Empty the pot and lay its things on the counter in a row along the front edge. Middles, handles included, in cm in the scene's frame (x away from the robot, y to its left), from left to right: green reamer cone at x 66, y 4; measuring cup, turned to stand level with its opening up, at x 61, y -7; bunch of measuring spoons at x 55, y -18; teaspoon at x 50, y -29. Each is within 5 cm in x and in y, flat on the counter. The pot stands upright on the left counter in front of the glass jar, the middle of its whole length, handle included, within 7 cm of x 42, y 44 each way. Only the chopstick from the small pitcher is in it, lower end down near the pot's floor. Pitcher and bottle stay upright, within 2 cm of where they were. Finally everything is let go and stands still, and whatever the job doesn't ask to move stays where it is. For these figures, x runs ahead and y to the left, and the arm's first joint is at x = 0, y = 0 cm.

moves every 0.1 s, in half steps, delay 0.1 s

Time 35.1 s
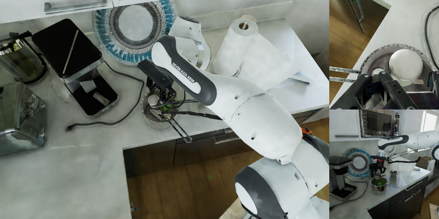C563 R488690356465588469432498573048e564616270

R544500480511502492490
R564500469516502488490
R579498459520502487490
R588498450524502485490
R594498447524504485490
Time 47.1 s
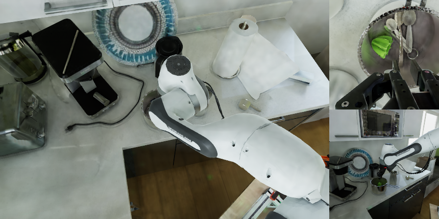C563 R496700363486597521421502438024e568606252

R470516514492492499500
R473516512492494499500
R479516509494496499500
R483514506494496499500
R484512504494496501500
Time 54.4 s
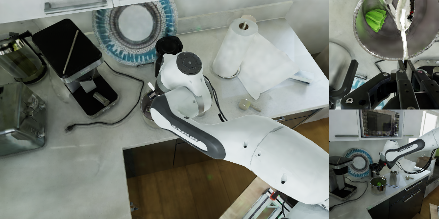C563 R490688366471591529426498433009e572604249

R495502509
R495502507
R496502503
hold
hold
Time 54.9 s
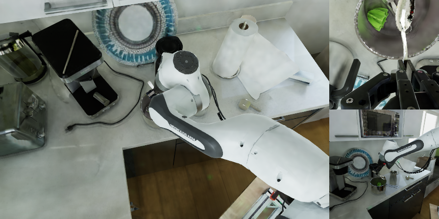C563 R490688367473592530425499434009e571604250

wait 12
R505498495
R511498494496500501491
R526494486494504501491
R540492480490506503491
R559486472486512504491
R573484462483514506491
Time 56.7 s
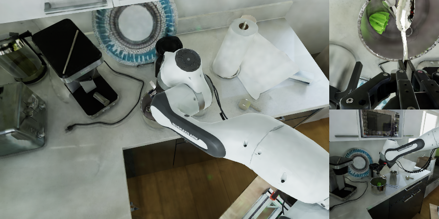C563 R493687366474593528424498435009e573604249

R583482454481516507491
R584482452479516509491
R584484452479518509491
R582486452477518511491
R583488456479518511491
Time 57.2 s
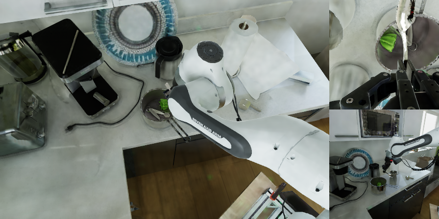C563 R509684361476595520418491444009e581601244

R581490461479516511491
R582492468481516511491
R581492473481516511491
R582496481481516511491
R581498487483514510491
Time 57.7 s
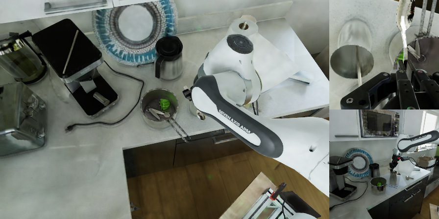C563 R526682356476596510413483455009e588600239

R580500497483514510491
R579504503485512510491
R577506514487508510491
R574508524489506510491
R569510535491504509491
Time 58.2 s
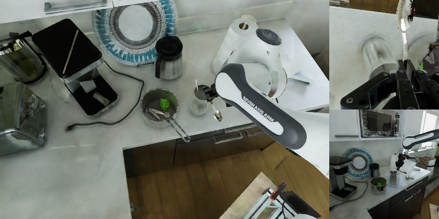C563 R544682355474597503409476466009e592600238

R567514547493504507491
R564524556493502507491
R561532562493502505491
R555544565495502505491
R550552568495500505491
